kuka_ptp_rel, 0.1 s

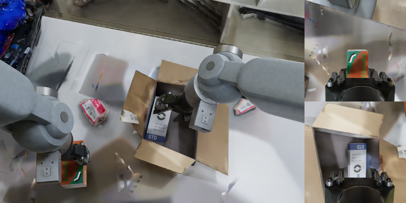R joints 27 71 -100 88 -11 18 -27, 454 18 47, 2 38 -93, 3 93 38, 56. L joints 125 62 -44 -127 -2 6 27, 281 208 76, 0 -1 -100, -26 97 -1, 49. Camera 98 -18 990, 38 8 -92, 19 -98 0

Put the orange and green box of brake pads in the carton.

R: PTP_REL {A1 1.15, A2 -1.69, A3 0.84, A4 1.48, A5 0.32, A6 0.75, A7 -1.24}
R: GRIP(56.6)
L: PTP_REL {A1 -1.07, A2 -0.42, A3 -0.29, A4 -0.22, A5 0.21, A6 -1.03, A7 0.31}
L: GRIP(7.6)
